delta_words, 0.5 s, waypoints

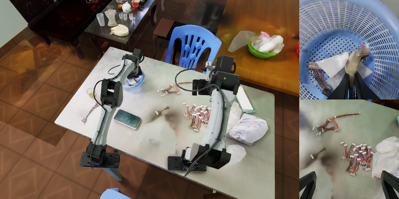R 262 645 448, 3 87 49, 100 -1 -6, 97. L -99 920 741, -5 95 30, 95 -4 31, 9. Camera 956, 1 85 52, 100 -1 0

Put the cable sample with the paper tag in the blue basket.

R open 1 L right 8 down 16 near 2 tipnear 1 cw 2 close 5
